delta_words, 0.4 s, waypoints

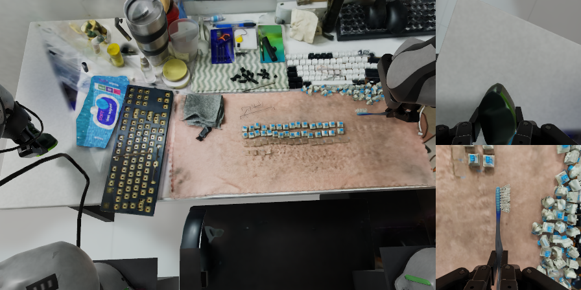R 449 766 382, 0 100 0, -1 0 100, 9. L -436 731 284, 0 100 -1, -44 1 90, 43. Camera 811, -1 94 35, 100 1 0

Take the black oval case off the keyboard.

R down 31 away 3 tipaway 0 close 6 L left 20 down 54 near 13 tipaway 1 cw 2 close 41
